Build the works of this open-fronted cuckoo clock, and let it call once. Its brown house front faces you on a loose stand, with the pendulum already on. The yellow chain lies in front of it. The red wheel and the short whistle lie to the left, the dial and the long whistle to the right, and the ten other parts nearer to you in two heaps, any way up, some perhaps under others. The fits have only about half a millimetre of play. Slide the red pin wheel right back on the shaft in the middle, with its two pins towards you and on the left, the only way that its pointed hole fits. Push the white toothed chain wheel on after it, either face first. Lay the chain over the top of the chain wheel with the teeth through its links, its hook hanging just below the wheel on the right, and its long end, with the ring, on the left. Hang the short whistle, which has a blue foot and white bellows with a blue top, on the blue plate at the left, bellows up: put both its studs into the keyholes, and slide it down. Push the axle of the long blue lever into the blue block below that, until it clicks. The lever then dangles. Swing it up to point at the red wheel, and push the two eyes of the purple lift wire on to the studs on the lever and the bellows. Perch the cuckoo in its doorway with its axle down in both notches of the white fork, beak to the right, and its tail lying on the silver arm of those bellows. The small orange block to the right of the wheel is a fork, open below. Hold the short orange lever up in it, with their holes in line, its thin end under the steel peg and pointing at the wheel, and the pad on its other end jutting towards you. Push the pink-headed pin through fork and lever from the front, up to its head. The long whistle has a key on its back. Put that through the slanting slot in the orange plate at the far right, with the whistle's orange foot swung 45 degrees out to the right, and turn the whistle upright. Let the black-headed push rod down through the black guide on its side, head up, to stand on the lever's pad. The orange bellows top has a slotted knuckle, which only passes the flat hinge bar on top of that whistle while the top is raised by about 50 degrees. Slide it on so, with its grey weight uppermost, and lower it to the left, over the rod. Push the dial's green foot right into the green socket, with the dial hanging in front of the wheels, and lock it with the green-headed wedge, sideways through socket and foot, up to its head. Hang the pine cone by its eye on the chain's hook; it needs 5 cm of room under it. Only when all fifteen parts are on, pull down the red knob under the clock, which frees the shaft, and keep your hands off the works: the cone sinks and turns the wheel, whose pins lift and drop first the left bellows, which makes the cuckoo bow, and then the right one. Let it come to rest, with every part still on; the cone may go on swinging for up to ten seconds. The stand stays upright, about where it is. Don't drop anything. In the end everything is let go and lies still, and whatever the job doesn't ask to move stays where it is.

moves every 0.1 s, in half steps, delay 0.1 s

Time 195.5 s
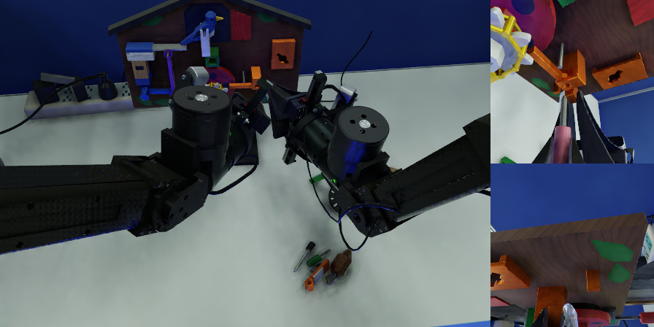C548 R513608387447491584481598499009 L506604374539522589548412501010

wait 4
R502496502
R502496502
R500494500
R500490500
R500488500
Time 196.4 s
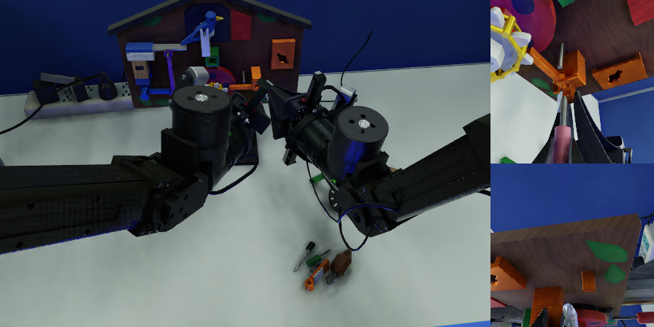C548 R513609387447492584481598498009 L506604374539522589548412501010

R502486500502502500493
R502486500
R502486500
R500488500
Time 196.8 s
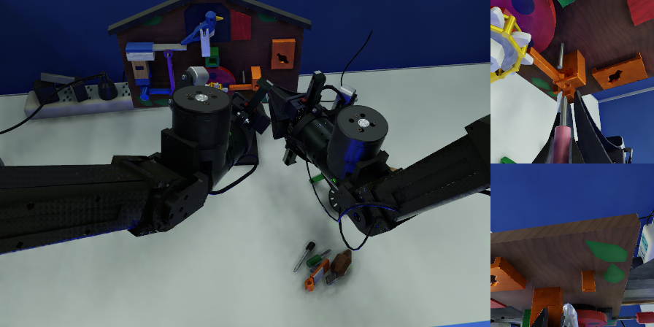C548 R513609387447492584481598497009 L506604374539522589547412501010

R500488500
R500490500
R500494500
hold
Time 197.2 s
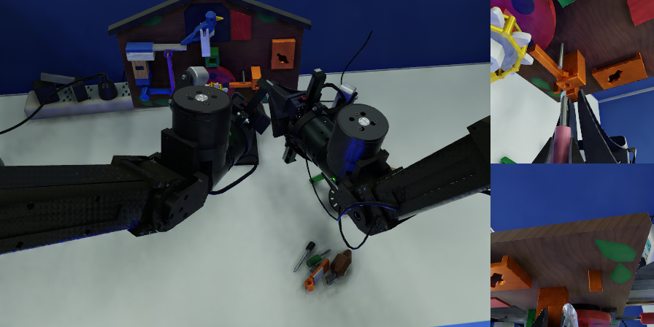C548 R513608387447491584481598498009 L506604374539522589547412501010

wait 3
L500500502
L500500504
L500500504
L499502506
L499504508
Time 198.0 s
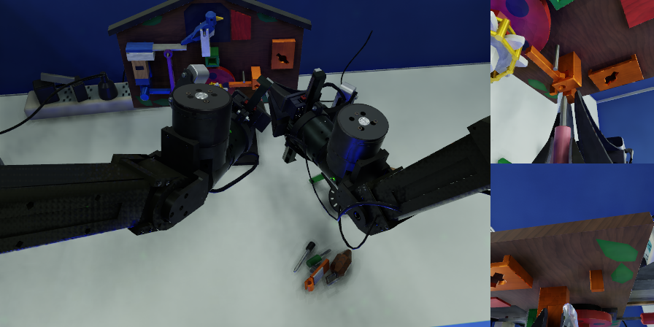C548 R513607387447491584481598498009 L507603374540521589547412500010

L499504508
L497506506
L497508506
L497508506
